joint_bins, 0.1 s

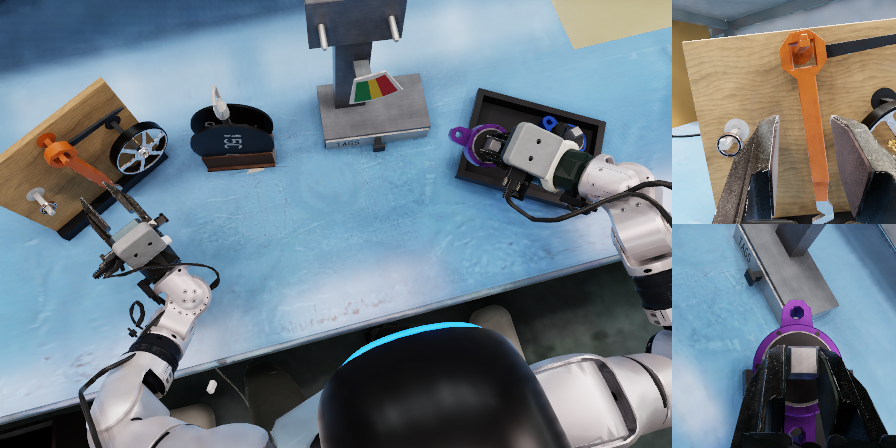R joints 3 -67 -16 -18 24 19 46, 304 -229 142, 68 47 -56, 73 -54 43, 16. L joints -30 47 -56 24 -34 -43 70, 350 297 141, 82 48 31, 53 -84 -10, 28. Camera 80 40 720, 27 -6 -96, -23 -97 0

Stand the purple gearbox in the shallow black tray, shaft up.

115 129 135 146 127 133 139 0 128 128 128 128 128 128 128 89
